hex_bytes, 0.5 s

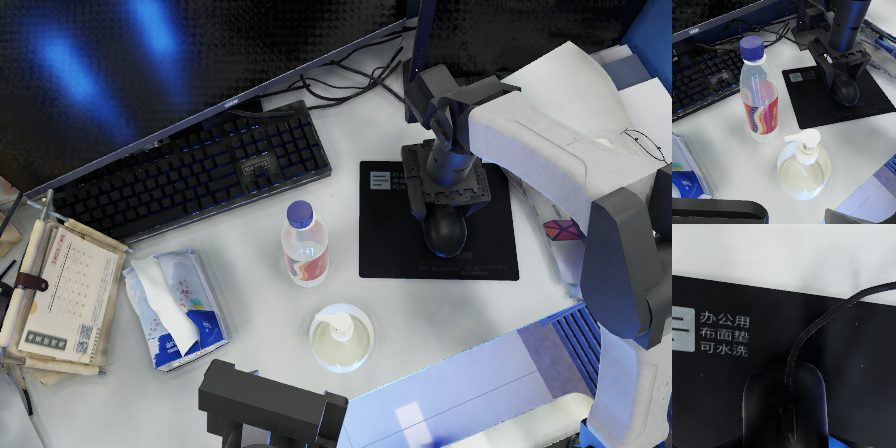R 167 724 315, 3 100 9, 99 -4 12, 61. L -49 565 44, 22 54 81, 96 1 -27, 74. Camera 754, 0 92 39, 100 0 0

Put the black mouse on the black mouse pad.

7EF7F389F7EC80380D7FA800800800800800800000
